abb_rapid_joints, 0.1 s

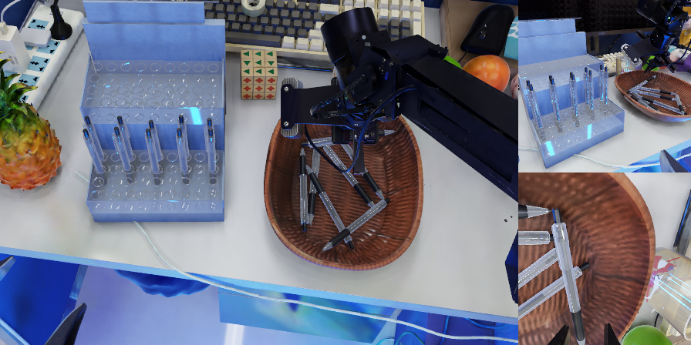R joints 19 120 99 -40 13 -73, 504 -175 91, 48 -7 -87, 87 -1 48, 21. L joints -19 3 1 2 15 2, 216 185 185, 83 -55 -2, -55 -83 -1, 88. Camera -3 -1 724, 55 -5 -83, -4 -100 4
T_ROB_R: MoveAbsJ [19.2,120.1,98.9,-39.9,13.2,-72.7], vmax, fine, tool0;
T_ROB_R: g_MoveTo 20.8;
T_ROB_L: MoveAbsJ [-18.8,3.2,1.1,2.3,15.3,1.6], vmax, fine, tool0;
T_ROB_L: g_MoveTo 87.8;

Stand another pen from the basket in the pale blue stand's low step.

T_ROB_R: MoveAbsJ [18.6,121.7,102.3,-45.2,13.1,-77.9], vmax, fine, tool0;
T_ROB_R: g_MoveTo 21.4;
